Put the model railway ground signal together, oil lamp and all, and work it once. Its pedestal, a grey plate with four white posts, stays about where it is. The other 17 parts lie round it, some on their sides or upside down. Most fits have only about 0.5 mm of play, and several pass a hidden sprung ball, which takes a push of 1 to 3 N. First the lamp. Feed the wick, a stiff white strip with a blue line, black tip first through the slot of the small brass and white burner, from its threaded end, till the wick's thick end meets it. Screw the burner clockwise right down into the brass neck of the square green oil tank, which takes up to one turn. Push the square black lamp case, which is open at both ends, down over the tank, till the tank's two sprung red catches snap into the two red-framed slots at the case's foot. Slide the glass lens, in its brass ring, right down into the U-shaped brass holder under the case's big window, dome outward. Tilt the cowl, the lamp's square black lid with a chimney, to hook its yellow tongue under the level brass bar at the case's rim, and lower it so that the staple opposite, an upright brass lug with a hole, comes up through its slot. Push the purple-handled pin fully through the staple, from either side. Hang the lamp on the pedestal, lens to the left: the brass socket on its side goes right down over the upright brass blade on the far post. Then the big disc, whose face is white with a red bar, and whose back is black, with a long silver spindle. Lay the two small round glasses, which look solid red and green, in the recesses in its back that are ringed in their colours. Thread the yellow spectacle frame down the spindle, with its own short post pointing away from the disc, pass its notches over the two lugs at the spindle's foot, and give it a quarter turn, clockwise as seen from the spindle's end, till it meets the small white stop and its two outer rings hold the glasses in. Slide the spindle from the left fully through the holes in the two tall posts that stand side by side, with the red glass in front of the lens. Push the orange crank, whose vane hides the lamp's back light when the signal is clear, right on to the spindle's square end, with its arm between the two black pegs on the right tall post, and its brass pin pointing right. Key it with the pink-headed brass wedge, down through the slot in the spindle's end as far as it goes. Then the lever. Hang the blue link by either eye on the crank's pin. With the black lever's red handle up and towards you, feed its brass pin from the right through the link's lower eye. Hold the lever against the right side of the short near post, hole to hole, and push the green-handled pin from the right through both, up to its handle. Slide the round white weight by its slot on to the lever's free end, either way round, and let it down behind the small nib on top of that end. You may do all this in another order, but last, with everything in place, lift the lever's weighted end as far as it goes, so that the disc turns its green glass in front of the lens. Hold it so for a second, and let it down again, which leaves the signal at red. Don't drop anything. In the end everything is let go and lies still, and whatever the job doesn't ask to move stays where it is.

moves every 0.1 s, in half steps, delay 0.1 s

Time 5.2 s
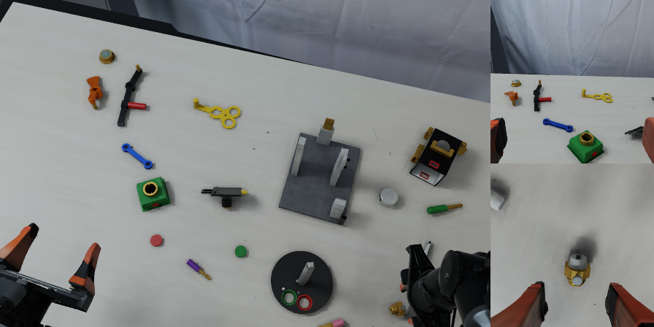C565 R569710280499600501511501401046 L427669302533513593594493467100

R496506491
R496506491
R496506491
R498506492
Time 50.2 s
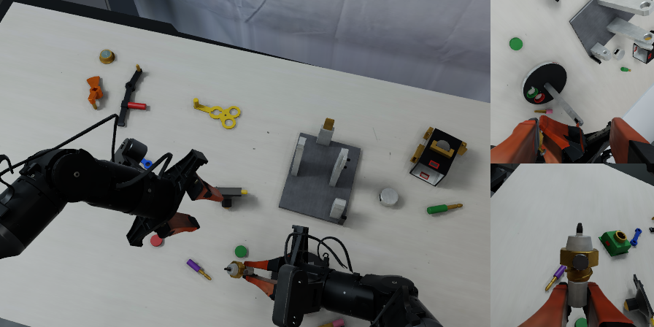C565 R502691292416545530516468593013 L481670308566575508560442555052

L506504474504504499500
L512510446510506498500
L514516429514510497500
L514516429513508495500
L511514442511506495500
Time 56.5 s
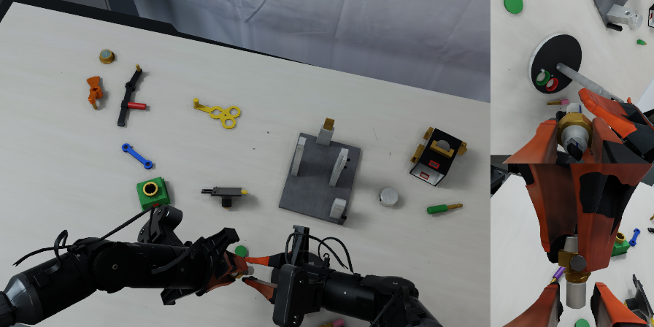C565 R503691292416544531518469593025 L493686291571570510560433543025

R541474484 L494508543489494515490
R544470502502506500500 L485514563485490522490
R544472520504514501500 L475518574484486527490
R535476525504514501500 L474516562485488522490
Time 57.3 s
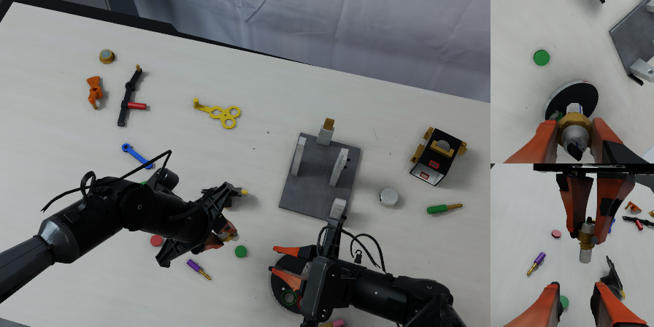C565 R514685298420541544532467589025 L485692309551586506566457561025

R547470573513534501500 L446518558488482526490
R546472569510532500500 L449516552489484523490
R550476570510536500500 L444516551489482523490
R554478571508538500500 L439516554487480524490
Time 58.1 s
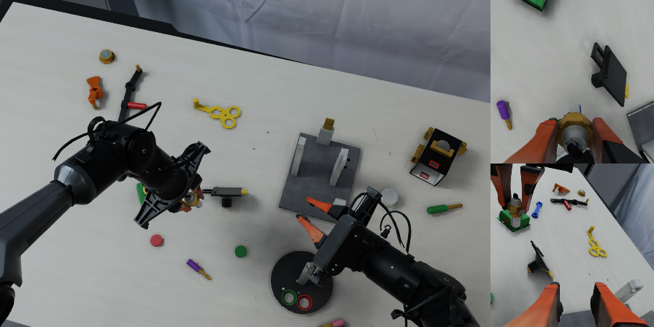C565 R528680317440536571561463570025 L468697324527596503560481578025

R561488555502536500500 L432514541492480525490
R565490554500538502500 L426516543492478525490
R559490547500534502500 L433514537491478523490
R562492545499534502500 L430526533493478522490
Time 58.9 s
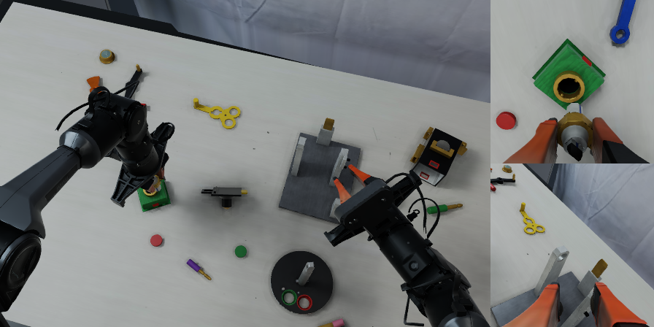C565 R545679330468537587584468545025 L451704334506600499545498589025

R558502527495532503500 L486496503
R555504522493530504500 L490494500
R550504521493528506500 L490494500
R550504519491526506500 L492494500
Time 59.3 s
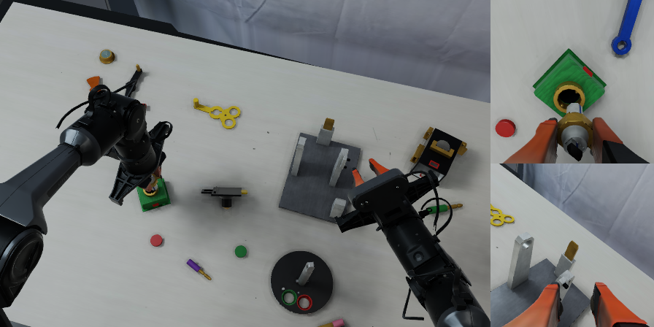C565 R553681333481541589591473532025 L450704334506600498545499589025

R536502514495520503500 L492496500
R531502511495516503500 L494496501
R529502509495516503500
R527500510495514503500
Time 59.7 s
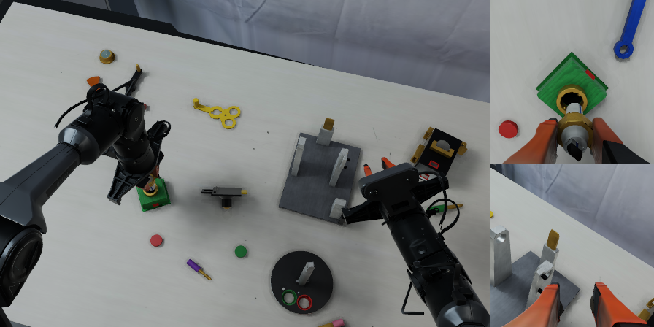C565 R557683334488544589594477524025 L450704334505600498544499590025

R527500508497514503500
R527500508497514503500
R527500508497514503500
R525500508496512501500
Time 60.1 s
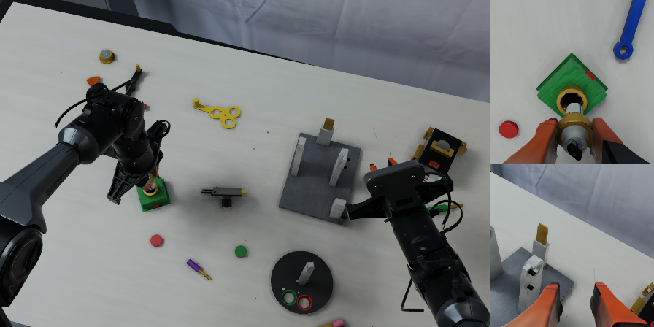C565 R560684334492546589596480519025 L450704334505600498544499590025

R518496508498508500500
R514494505
R510494506
R509492504
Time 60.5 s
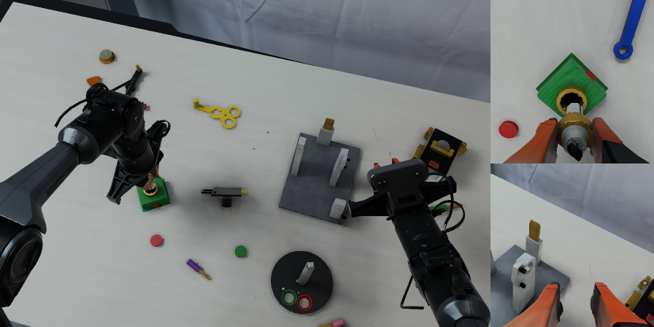C565 R562684334494546588597480517025 L450704334505600498544499590025

R509492504
R509492504
R507494504
R503496503
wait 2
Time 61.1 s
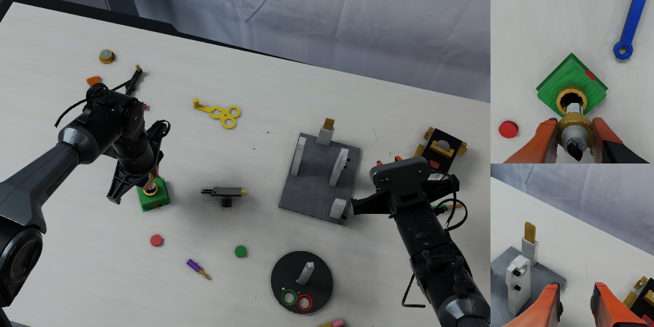C565 R562684335495546589597480516025 L450704334505600498544499590025

hold
R516510498491512506500 L500500500
R531522499484524512500
R538534495478532520500
R537542491477534522500
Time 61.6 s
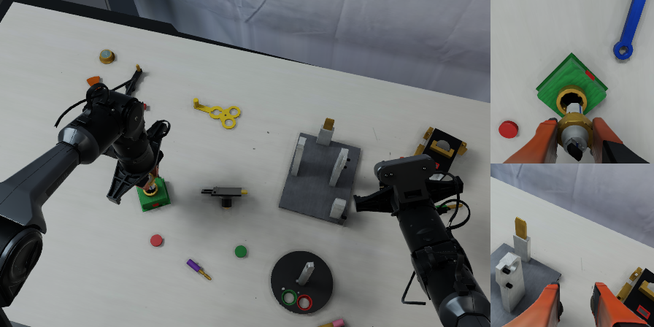C565 R567687334503553585599487505025 L450704334505600498544499590025

R530544487475532525500
R523546484474532527500
R512546483474530529500
R504546481475528531500
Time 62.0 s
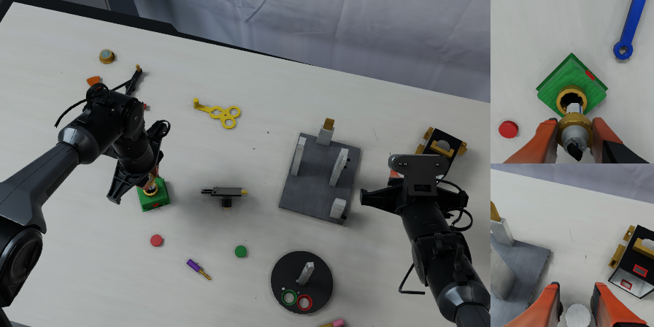C565 R570694331509566575599500488025 L450704334505600498544499590025

R493544479475526533500
R482544478474522535500
R472540478474518537500
R466538477474516539500
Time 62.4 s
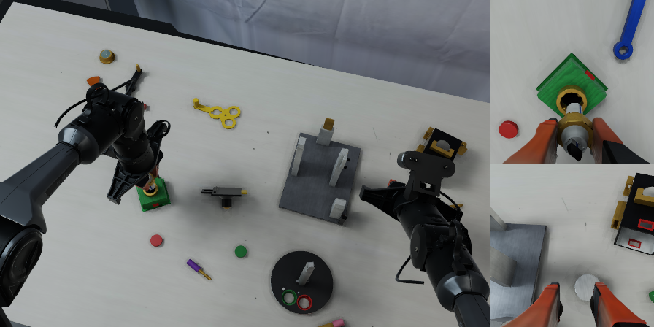C565 R568699328506576565596515475025 L450704334505600498544499590025

R458532481476514539500
R453526483479512540500
R445520485479510542500
R439514486482508544500
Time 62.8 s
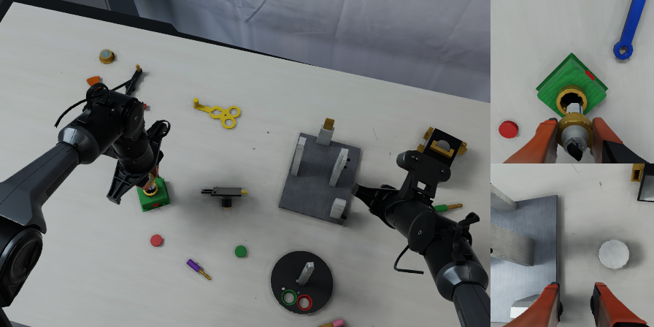C565 R558703325490583554587534463025 L450704334505600498544499590025

R436508489482506544500
R432502490484504545500
R429494495486502545500
R427486497489500546500
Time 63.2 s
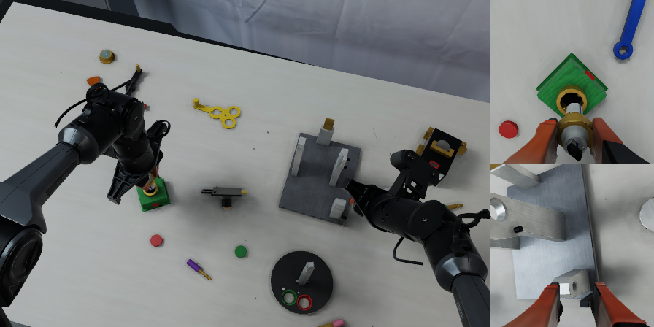C565 R549703324473583548576549458025 L450704334505600498544499590025

R426476501491500547500
R424472502491498549500
R425464506493498549500
R425456506495496548500
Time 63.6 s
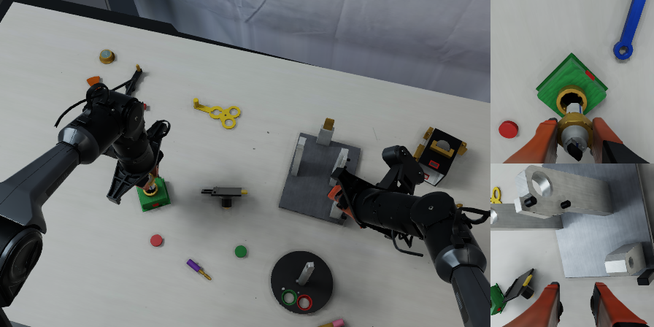C565 R537698325453576545561565455025 L450704334505600498544499590025

R434452508499496546500
R444452507502496541500
R454458507502496534500
R470474503501496522500
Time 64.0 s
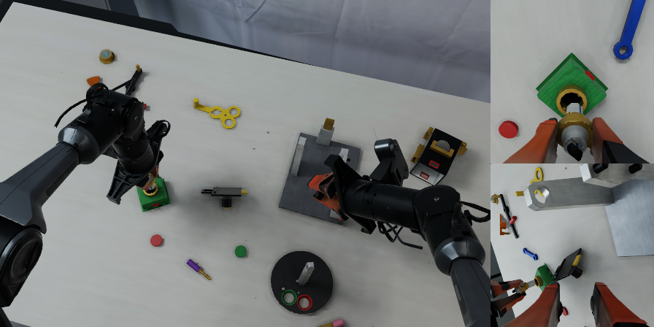C565 R527689327437563545544577455025 L450704334505600498544499590025

R478478503500498518500
R480480503502498516500
R480478503502496516500
R482480500501496514500
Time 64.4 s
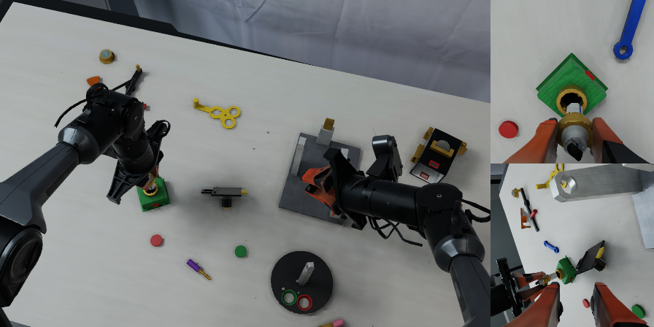C565 R524686328431556546538581456025 L450704334505600498544499590025

R482482500501496512500
R484484500501498512500
R484484500501498512500
R484484500501496512500
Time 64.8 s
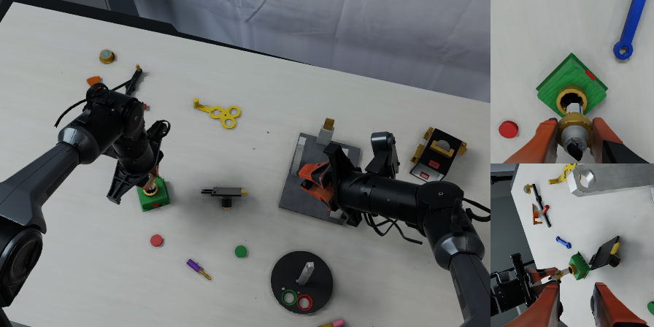C565 R523683329428552546533584456025 L450704334505600498544499590025

R485488497500496508500
R489494497501496506500
R493498496
R493498496
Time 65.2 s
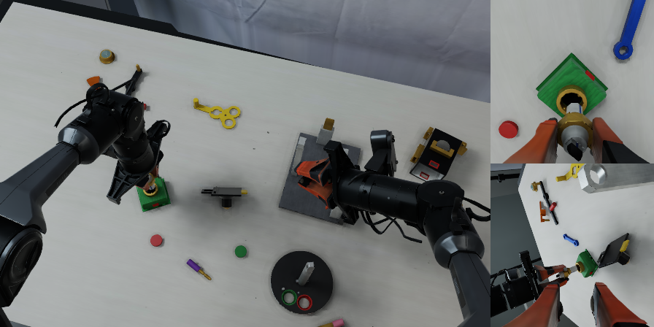C565 R522682329426550546531585457025 L450704334505600498544499590025

R493500496
R492500494
R495500495
R495502497
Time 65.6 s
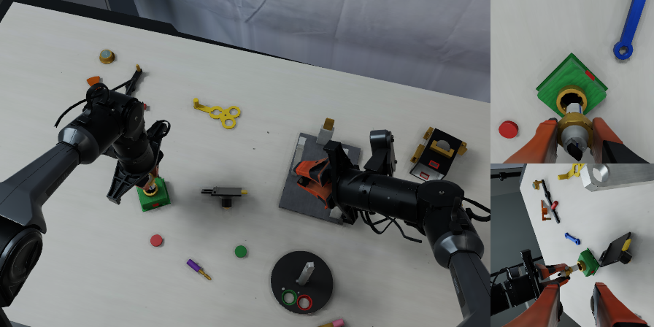C565 R521681329426549546530585458025 L450704334505600498544499590025

R497502497
R497502497
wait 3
L500510498
L497516497500498502490
L497522497
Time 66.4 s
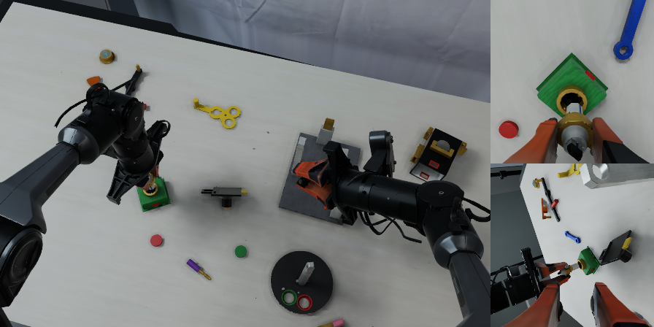C565 R521682329425549545530585457025 L449704333505600497544500590025

L497524497
L500522500
L500520500
L500522500
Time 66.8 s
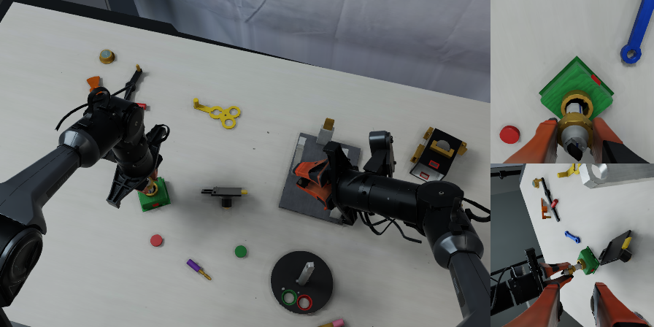C565 R521682329425549545530585457025 L449706333505600498544500590025

L500522500
L502520500
L502514500
L502512500
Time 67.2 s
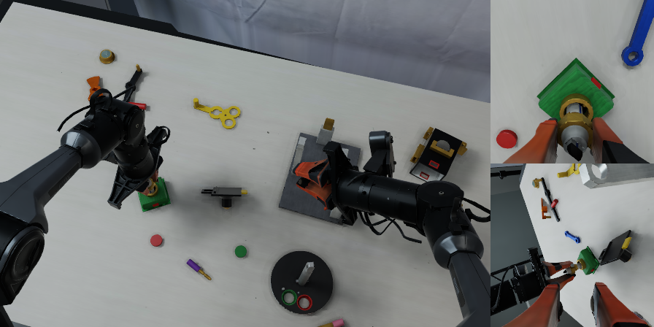C565 R521682329425549545530585457025 L449708333505600498544500590025

L502510500
L500510500
L500508498
L500506498
hold
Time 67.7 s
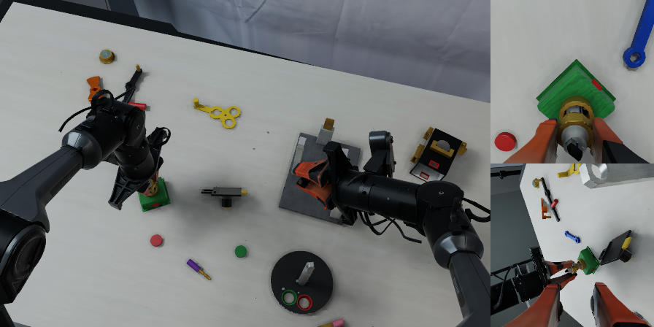C565 R521682329425549545530585457025 L449709333504600498543500590025

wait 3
L502502501
L503504503
L503506503
L503506503
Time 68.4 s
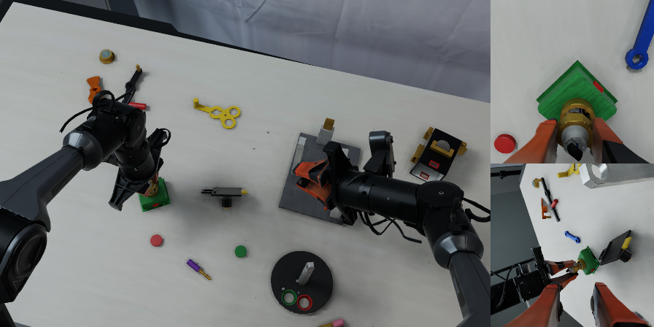C565 R521682329425549545530585457025 L449710333504600498543500590025

L503506503
L502506501
L502506500
L502506500
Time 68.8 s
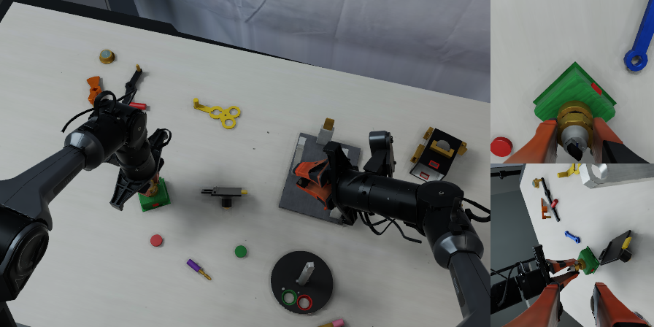C565 R521682329425549545530585457025 L449711334504600498543500590025

L502504500
L501504498498502500490
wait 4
L502502500500546502490
L502506500500590502490
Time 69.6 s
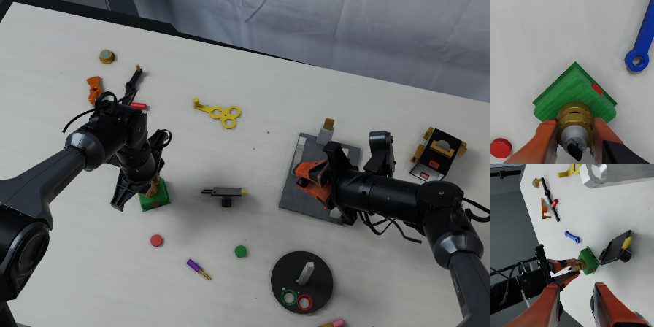C565 R521682329425549545530585457025 L449711334504600498547500588025

L500508500502622501490
L500508500502634500490
L500508498500638502490
L499508496500638502490
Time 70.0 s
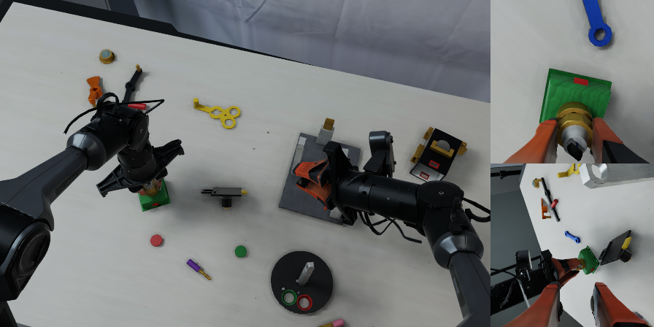C565 R521682329425549545530585457025 L449712339503600496597498526025

L497508497500636500490
L497506495500636500490
L497508495500636502490
L499506494500638502490
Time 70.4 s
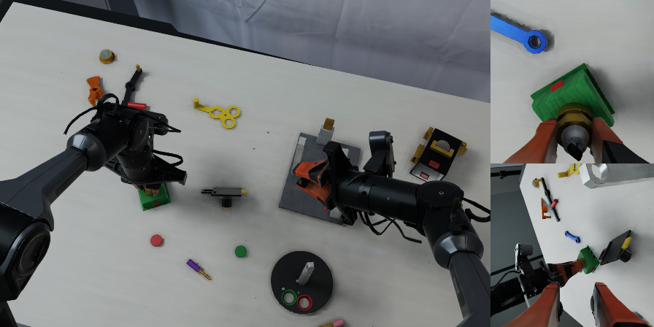C565 R521682329425549545530585457025 L452712343500600495587497450025

L498504492500638502490
L496506493500636500490
L496506493500636500490
L497506495500636502490
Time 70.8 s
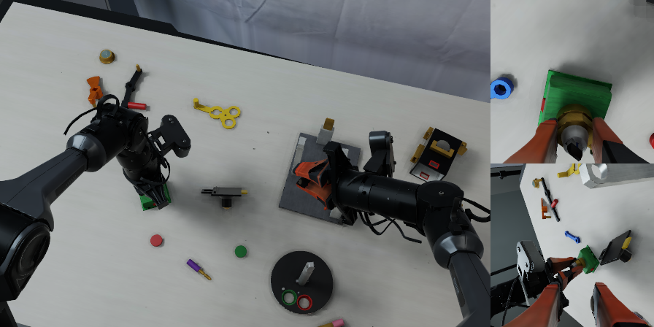C565 R521682329425549545530585457025 L457713343498600496526497404025

L497506495500636502490
L497506495500636502490
L497508495500636500490
L497508495498636500490
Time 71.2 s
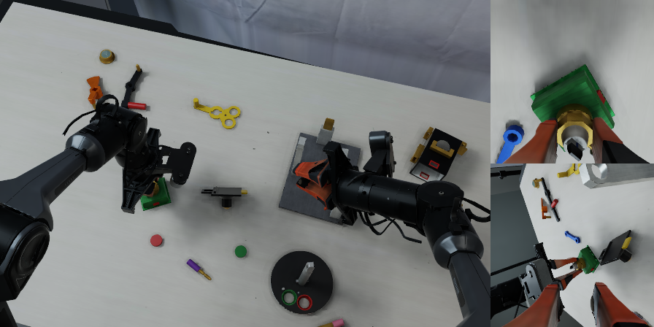C565 R521682329425549545530585457025 L460712340497600499460498408025

L497508495498592500490
L497508495498548500490
L499510496498514500490
L499510496
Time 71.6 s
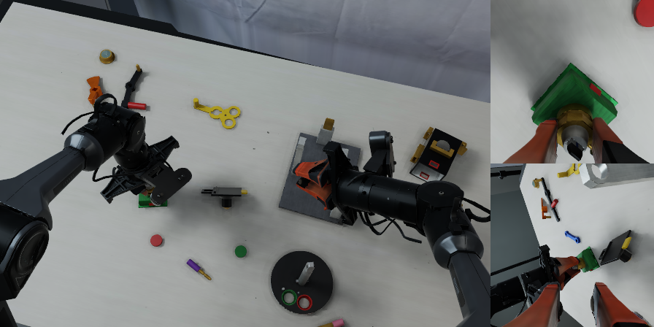C565 R521682329425549545530585457025 L461712338497600500428498431025

L500500500500500500490
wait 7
L500496500
L500492500
L500488500500496500490
L502484501500492500490
L502484501500476500490
L500484502500462498490
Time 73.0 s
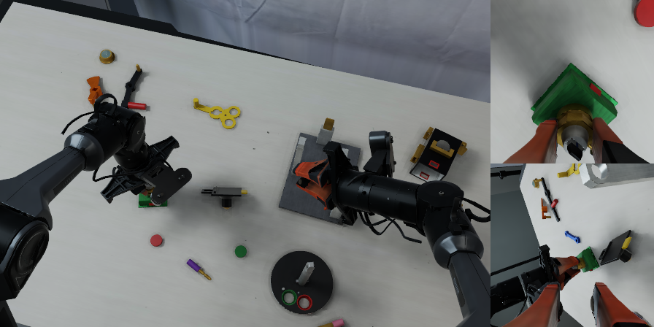C565 R521682329425549545530585457025 L461712339497600500431498428025

L500484502501452498490
L500484502501450498490
L502484500501448498490
L502484500501448498490
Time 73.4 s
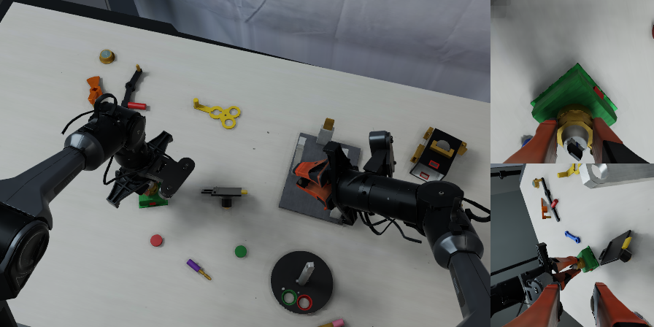C565 R521682329425549545530585457025 L460712341497600499454498411025

L501484498501448498490
L501484498501448498490
L501486498501450498490
L501486498501452498490
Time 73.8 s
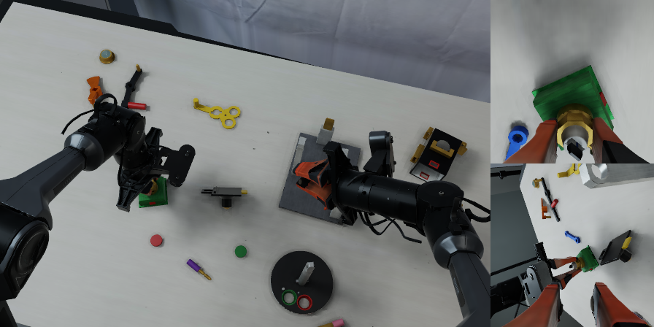C565 R521682329425549545530585457025 L459713342497600498480498402025

L501490498501460498490
L501492498501468498490
L501496498501480498490
L501498498500488498490
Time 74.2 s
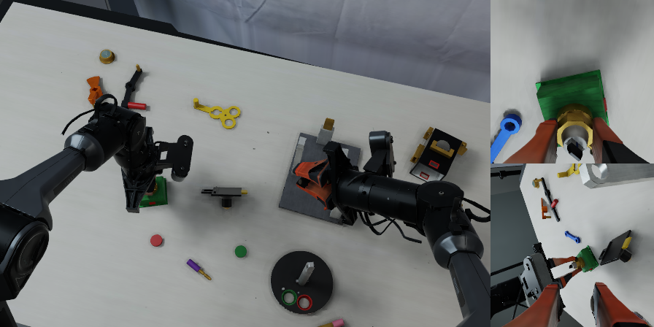C565 R521682329425549545530585457025 L458713343497600498495498400025

L501500496500494498490
L501502496
L503502495
L503502495
L503500495
L503500495
L501502496
L501502498
